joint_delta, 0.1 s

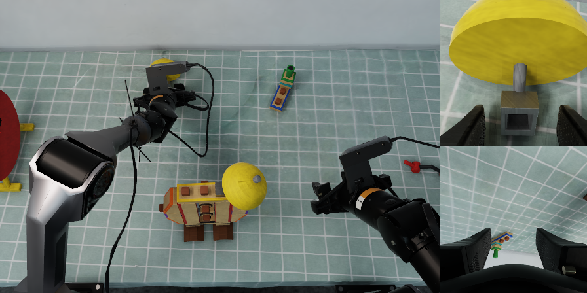R joints 21 54 -31 -2 36 3, 225 -212 152, 54 20 -82, -35 94 0, 55. L joints -28 126 -74 -78 -22 51, 512 137 23, 76 6 -65, 11 -99 4, 46. Camera -7 -3 852, 40 0 -92, 1 -100 0

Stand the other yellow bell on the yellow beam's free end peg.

R500500500500500500501 L507507495517508488501
